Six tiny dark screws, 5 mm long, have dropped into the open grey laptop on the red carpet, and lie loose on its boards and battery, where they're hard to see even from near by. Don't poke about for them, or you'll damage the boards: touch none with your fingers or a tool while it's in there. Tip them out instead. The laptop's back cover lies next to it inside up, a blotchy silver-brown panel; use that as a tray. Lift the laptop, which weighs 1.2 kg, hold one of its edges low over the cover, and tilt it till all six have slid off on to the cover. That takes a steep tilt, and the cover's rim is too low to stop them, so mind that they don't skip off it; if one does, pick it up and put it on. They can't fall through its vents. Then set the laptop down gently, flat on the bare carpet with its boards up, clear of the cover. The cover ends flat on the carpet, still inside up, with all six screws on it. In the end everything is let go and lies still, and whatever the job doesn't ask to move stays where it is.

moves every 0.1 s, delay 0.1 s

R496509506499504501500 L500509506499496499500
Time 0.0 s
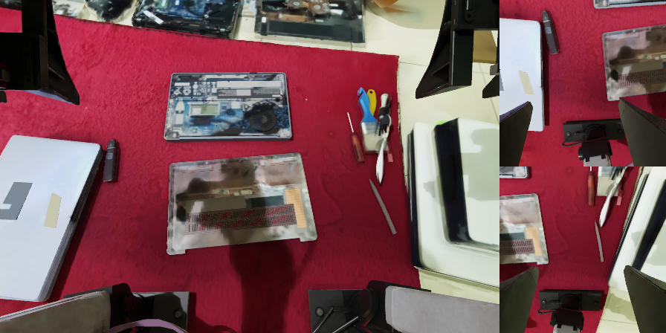C566 R565563305498588548600500503087 L436562302500588547600501498087

R493518511498508502500 L501518511498492497500
R485536523496517505500 L501537522495483494500
R480549530494525508500 L503551530493475492500
R477558534491531510500 L504561534491470490500
R477561534490535510500 L504564533490466489500
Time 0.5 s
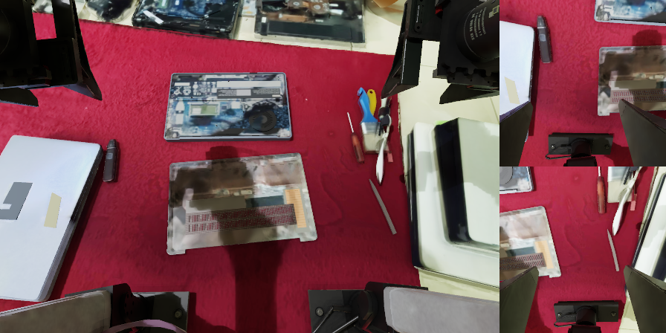C566 R559576314499590544599505490087 L436574311499590544599495513087

R477558534491537510500 L503560532490465489500
R478555533492538510500 L503557531491464489500
R479552532492539510500 L504554531491464489500
R480551531492539510500 L505553529491463489500
R480549531492538509500 L505551529492463489500
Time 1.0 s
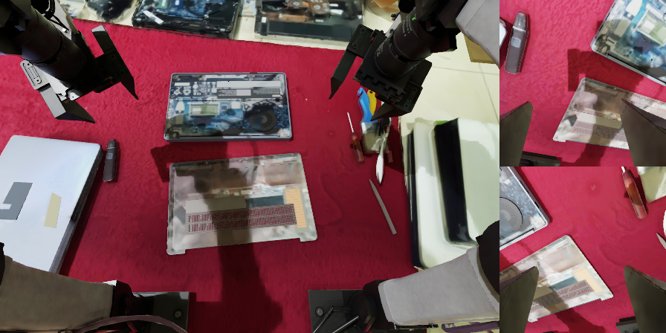C566 R550600327503596529585513450087 L437599325496595530583487554087

R480547530493538509500 L504549528492464490500
R480542532494537509500 L504546527492464490500
R480536534495537509500 L503542529493464490500
R480531536497537509500 L502535533495463491500
R479529537497537510500 L502531535496463491500
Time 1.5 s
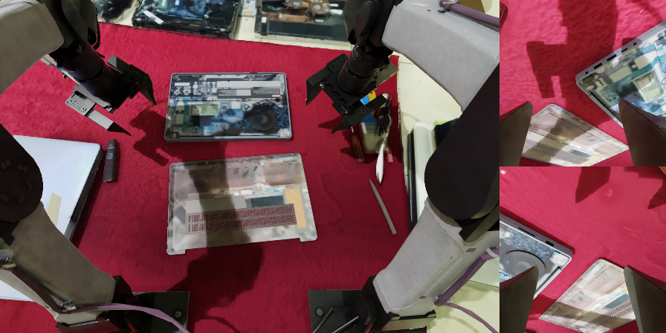C566 R543622336503599512554509416087 L438621334498599513550489586087

R480525534497535510500 L503527532497465490500
R481523531497533510500 L502525529497466490500
R483517526498528509500 L501519525498471491500
R485512523499524507500 L500514522498475492500
R488506519500518506500 L500508517499481494500
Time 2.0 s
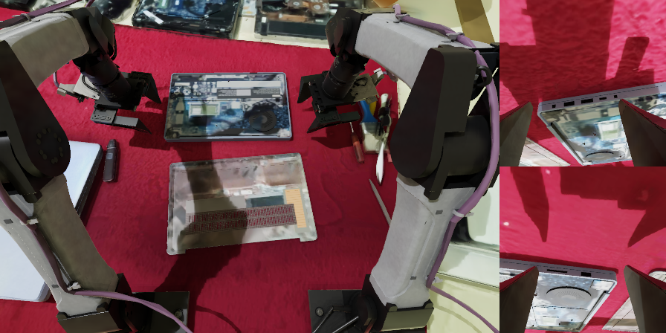C566 R538635344497600503517504402087 L439634343503600505513494599087

R490502516501513504500 L500504513500486495500
R492499513502508503500 L500501510501491496500
R493497512503505502500 L499499508501494497500
R494497511503503502500 L499499507501497498500
R495497510503502501500 L499499506501498498500
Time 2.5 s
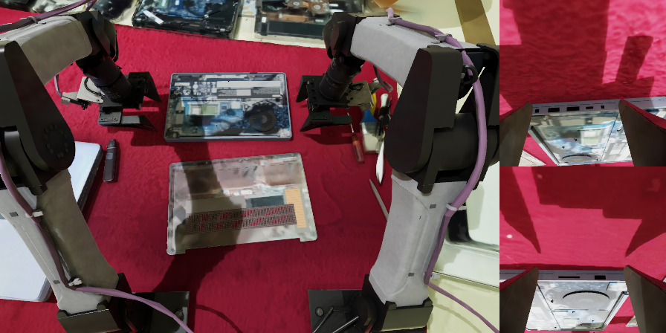C566 R536637346494600502504502400087 L440635346505600505499495600087

R495497510503501501500 L499500505
R495497510 L499500505
R496498508 L499500504
R497499505 L499499502
R499500502
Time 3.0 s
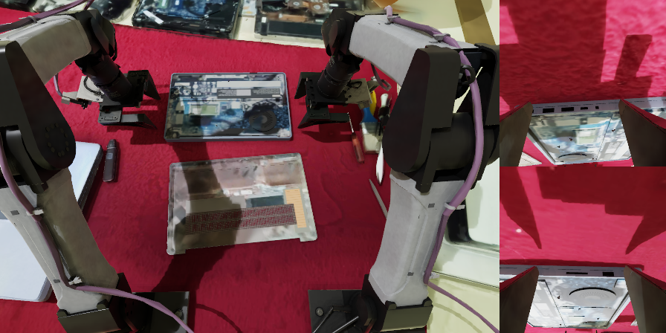C566 R535636349493600504503505400087 L439635347507600506498494600087

hold
hold
hold
R498505499497500500500 L503506499497500500500
R497509499495500500500 L506511498495499500500
R497510497495500500500 L507512497495499500500
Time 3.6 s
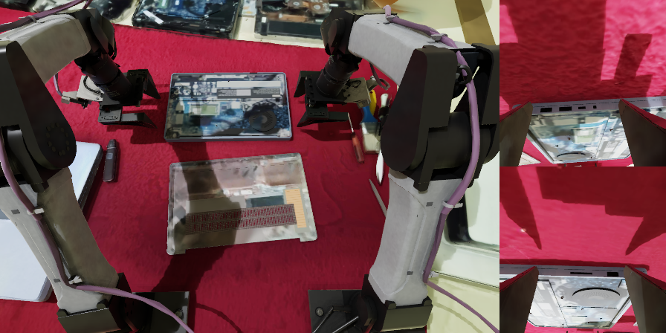C566 R535637350493600505503505400087 L439636347507600505497495600087

R494507495496499500500 L510509497497500500500
R492502495 L512503499
R491499496498499501500 L515501500499502499500
R491500496 L516502498
R492500496498500502500 L516502499
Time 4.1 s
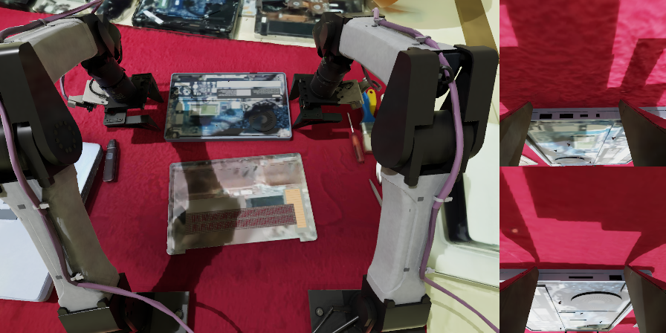C566 R532639350493600502504502400087 L441638347508600502496498600087

R491501496 L516502499500502499500
R491501495 L514503498
R491501495 L511503496
R491501494498498502500 L510503496
R491501494498498502500 L510503496
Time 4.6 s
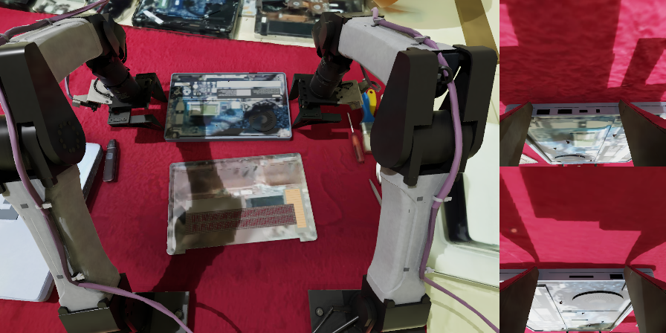C566 R532639350493600502502502400087 L443638347509600502496498600087

R492501494498497502500 L510503496
R492501494498497502500 L510503496
R492501495498498502500 L509503496
R492501496 L509501496
R492501496 L509500496499502498500
R493501496 L509500496499502498500
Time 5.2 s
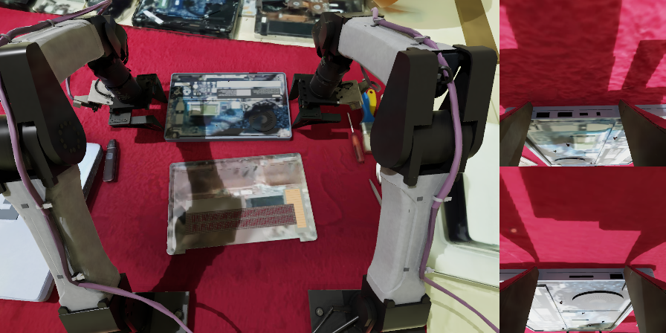C566 R532639350493600501502502400087 L443639347508600502496498600087

R493501496 L509500497499502498500
R493501497 L508499497499501498500
R493501497 L508498498499501497500
R493501497 L508498499
R493501497 L508498499
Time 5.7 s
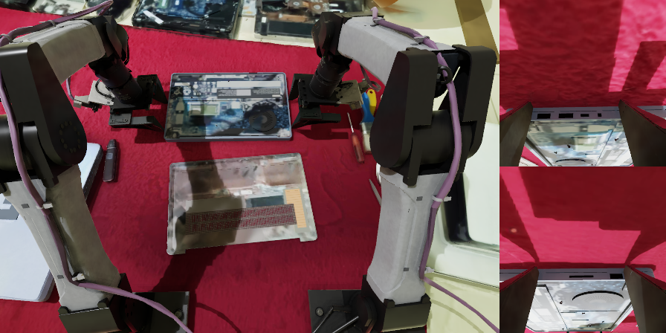C566 R532639350493600501502501400087 L443639347507600502497498600087

R494501497 L508498499
R494501497 L507498499
R494501497 L507498499
R494501497 L507498499
R494501497 L507499499
R494501497 L507499499
R494501497 L507498499
R474496494499494508500 L526495499501505491500
R455492491499491515500 L545491499501508484500
R431478487501486525500 L569479500504512475500
R407464484502481534500 L592467500505515466500
R408444482505481534500 L592447501509515466500
R409425482508481535500 L591427502513515466500
R411413479511481535500 L590414497516515466500
R411401477514480535500 L590403496519516465500
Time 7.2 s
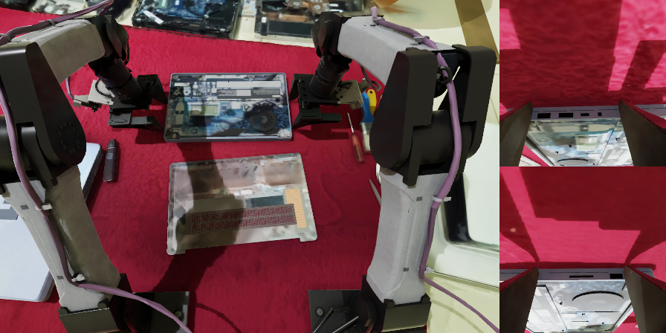C566 R532639349494600501503501400087 L443638345506600501498499600087

R414401472518480536500 L589407493524516465500
R417406468520480537500 L589417487526516464500
R420419459520478537500 L588430476526517465500
R422429454519477537500 L586438470525518465500
R424434450519476536500 L584440467525519465500
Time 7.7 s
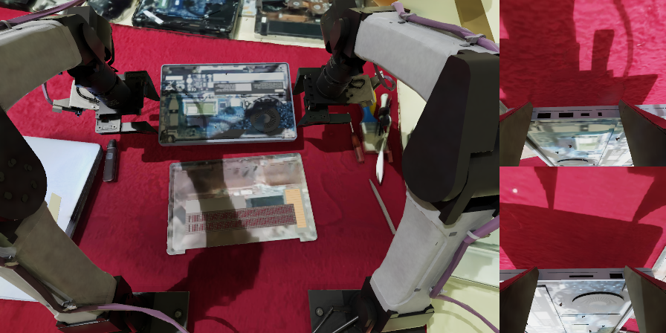C566 R532627342494599515506515401087 L444626336504599516494484599087

R425435451520475536500 L581440468526520466500
R426434455521474536500 L579440473528521467500
R426435458521473536500 L577441478528522468500
R427438461521473535500 L576444484528524469500
R427442463521472535500 L574447488528526470500
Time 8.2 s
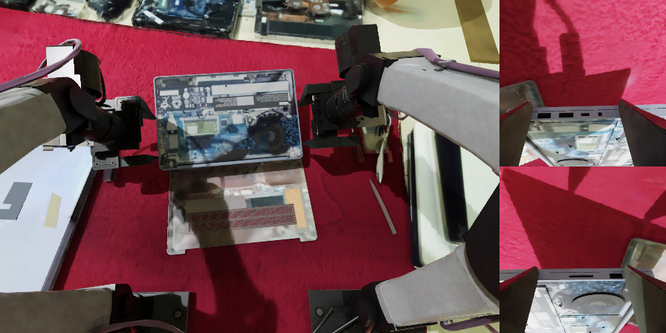C566 R534624331493594533510533406087 L446623320501594534491466594087

R427444467521472534500 L573448493528528471500
R427444470521471533500 L573447496528529471500
R427444472521470532500 L572447498528530472500
R427443473521469532500 L572446498527531473500
R428443472520468531500 L571445498527532474500
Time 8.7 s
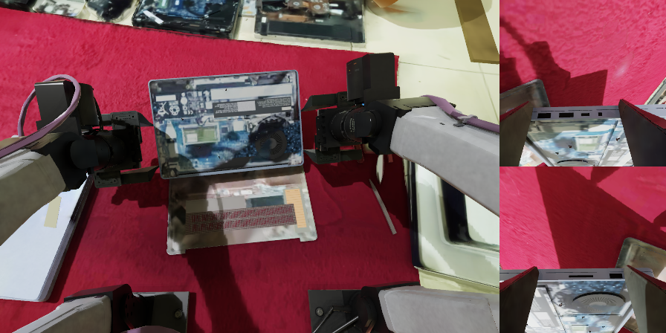C566 R534623327491586550509551415087 L447622316499585552491448585087

R428443472520468530500 L571445498526533475500
R429443471520467529500 L571445497526534476500
R429444471520467528500 L570444497526535477500
R430444471521466527500 L570445496526535477500
R430445470521465526500 L570446495527536478500
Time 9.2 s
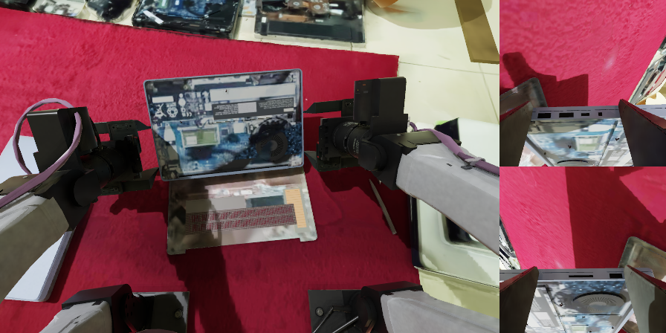C566 R534621325489577563508564424087 L447620313497576565492435576087

R430446469521465525500 L569446494526536479500
R431447469520464524500 L569447493525537480500
R432449469519464523500 L569447494524538481500
R432449470519464523500 L569448494524538482500
R432450470518464522500 L568448494523538483500
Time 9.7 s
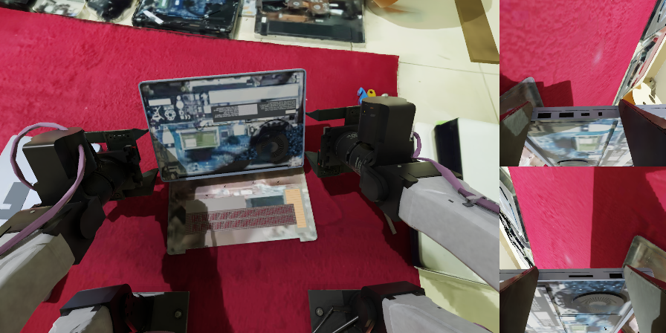C566 R535619323488566574508575434087 L447619312497566575493425565087

R432451470517463521500 L568449494521538483500
R432451471515463520500 L568450495519539483500
R432451473513463520500 L568450497518539484500
R432451474512463520500 L568449498517539484500
R431450475512463520500 L568448498516539483500
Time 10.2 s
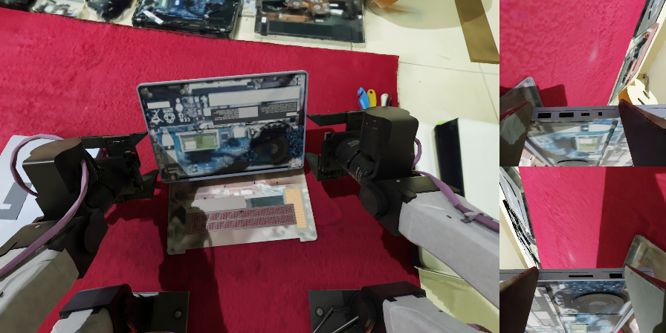C566 R535618321487562577507578438087 L447619310496562579493421561087

R430445482507463520500 L568443506511539482500
R428441488501463520500 L569439513506539481500
R424436504496464520500 L569435530501539479500
R419431520495466522500 L570428546501538477500
R416436528493467524500 L572432555499537475500
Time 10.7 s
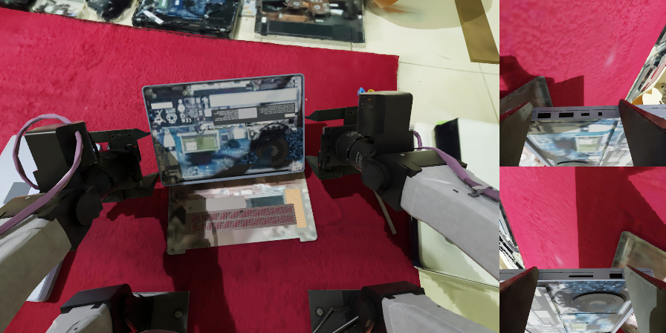C566 R534620323489576564509565424087 L447621313498576565492435575087

R415444529490469526500 L575439557496536473500
R413452527489470527500 L578448556496535472500
R411455526490471529500 L580453556497533470500
R410460523491473530500 L583459554498531469500
R408465522491474531500 L585465553498529467500
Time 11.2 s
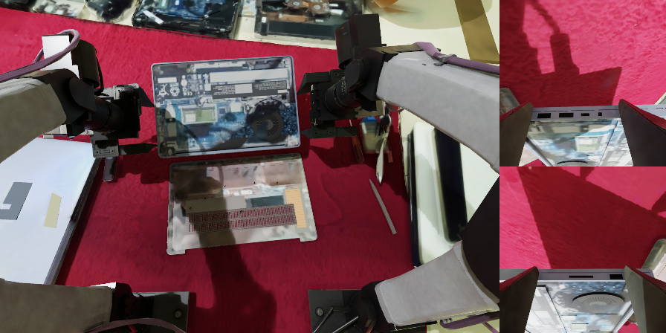C566 R532622339493593536508536407087 L445622330502593536492464593087

R408471517491476532500 L587473547499527466500
R407476513491477533500 L589479543499525465500
R408477506492478534500 L590480535500524465500
R408476502494479535500 L591479531502522464500
R408469498496481536500 L592473527504520464500
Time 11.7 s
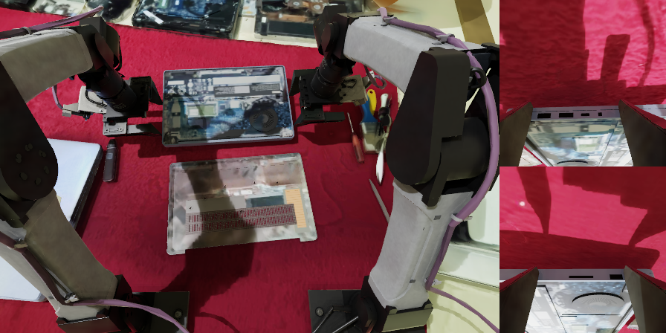C566 R531635348496599511508511401087 L443634341504599511493490599087

R409464496497482537500 L592469525505519463500
R409461495498483537500 L593466524506518463500
R409463495499483538500 L593466523507517463500
R410469494500483537500 L592469521509517463500
R411473491501484536500 L592474518509516464500
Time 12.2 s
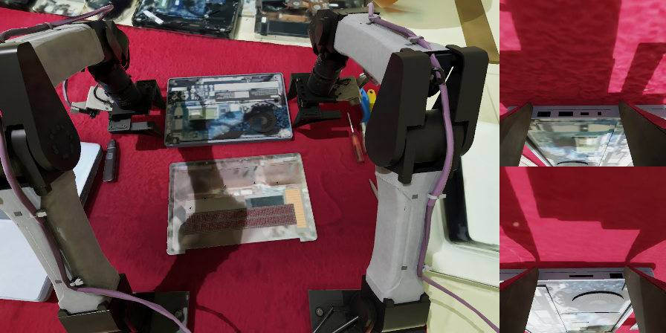C566 R531639350495600500507500400087 L443639342505600499493501600087

R440490496500489525500 L564489516507511474500
R469507500499495514500 L536504515504506485500
R492506504500499507500 L515503514503503492500
R514505507501502500500 L493501513502499498500
R512505507 L494501514502499498500
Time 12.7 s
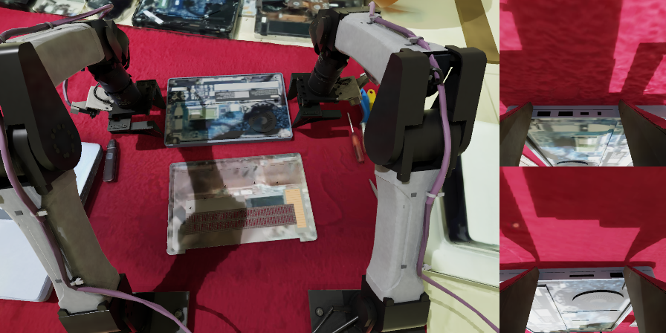C566 R531639350494600499507499400086 L443639342505600499493501600087

R510504506 L495501514503500498500
R510503506 L495501513503500498500
R510503506 L495501513503500498500
R510503506 L495501513503500498500
R510503506 L495501513503500498500
R510503505 L496500511503500499500
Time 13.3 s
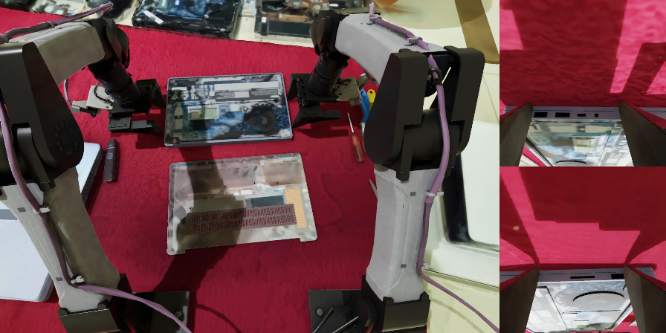C566 R531639350493600499507499400087 L443639343506600498493502600087

R509501505 L496499508503500500500
R509500503 L496498506
R509499503501502498500 L496498505
R509499502500502497500 L496498505
R508499502500502497500 L497498504
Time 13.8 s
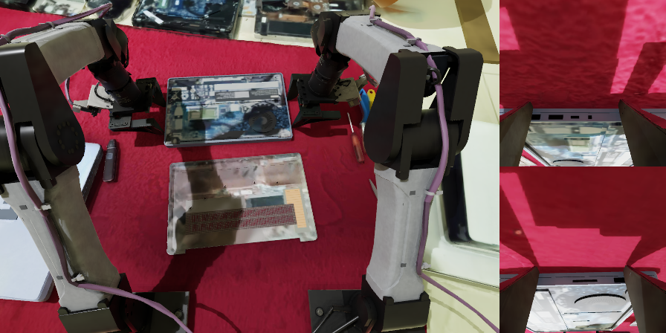C566 R531640351491600499508500400087 L443640345507600499493501600087

R507499502501502498500 L497498503
R506498502 L497498503
R505498501 L497499501
R505498501 L497499500
R504498501 L497499499
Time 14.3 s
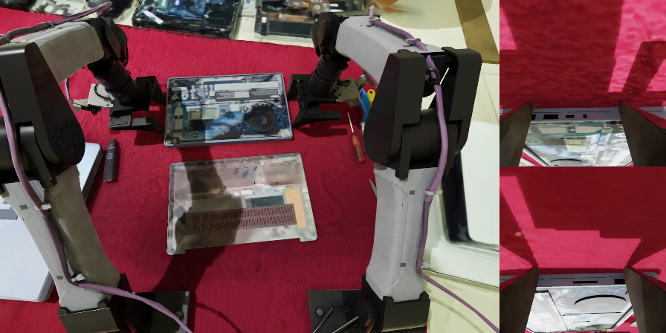C566 R531641351491600499508499400087 L443640346508600501493499600087

R504498501 L497500498
R504498501 L497499498
R504498501 L497500498
R504498501 L498500498
R504498501 L497500498
R504498501 L497500498
R503498500 L498500498
R502498499 L498500498
L498500498
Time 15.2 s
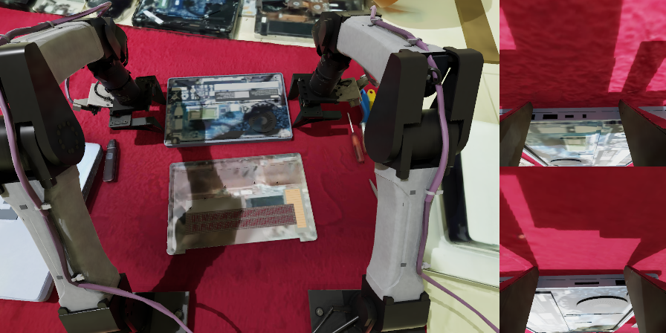C566 R532641351492600499507500400087 L443640346508600501493499600087

L498500498
R499499499 L498500498
R498499499 L498500498
R498499499 L498499499
R498499499 L499499499
R498499499
R498499499
R498499499
R498499499
R503497499 L494498499
R508496499 L489496499
R515484494 L484484497
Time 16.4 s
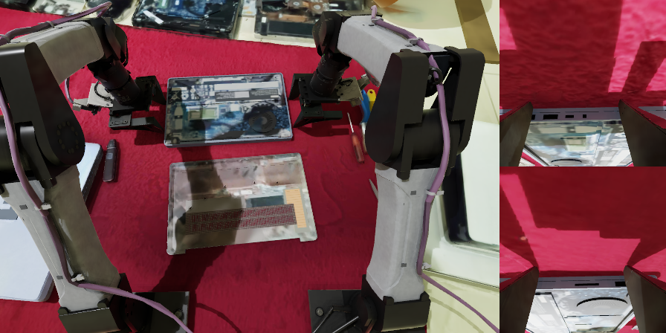C566 R533641351493600500507500400087 L443640346507600501494499600087

R520472489 L478473495
R515452482 L480453494
R508440477 L486436494504499500500
R501446479502497500500 L493438497506500501500
R497458483502497500500 L497449500507500501500
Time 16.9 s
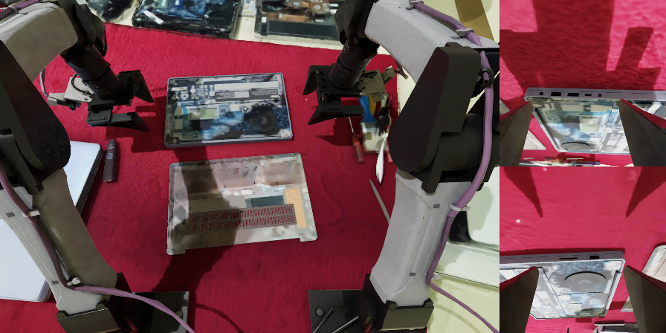C566 R539625345493600499505500400087 L437627341508600497493503600087

R497480490 L498472500504500500500
R497494496 L498487500
R498500498 L498494501
R498501498 L497495501
R497501498 L498495502
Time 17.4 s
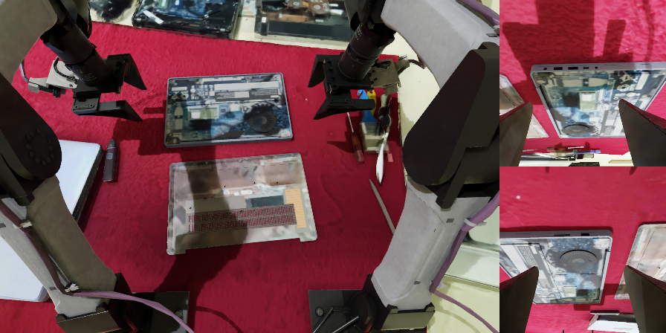C566 R539617342493600501505502400087 L437618341507600501495500600087

R497501498 L498495502
R498501499 L498496501
L499497501
L499498500
L500498501
hold
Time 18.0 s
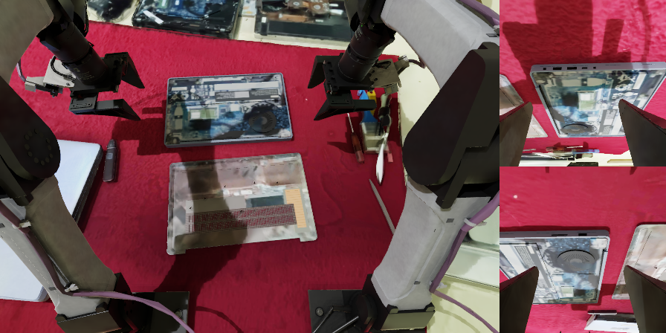C566 R539617341493600501507501400087 L437617341507600502494499600087

hold
hold
hold
hold
hold
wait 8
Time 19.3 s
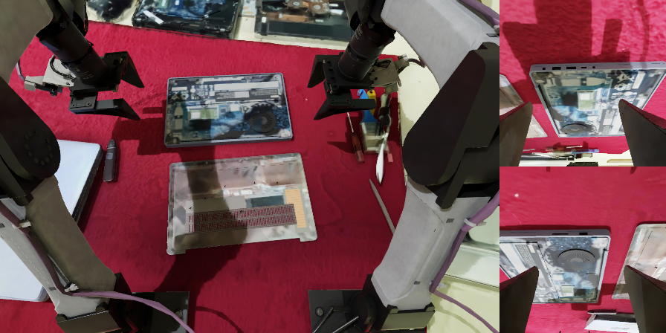C566 R539617341493600501507501400087 L436617341507600502494499600087

done
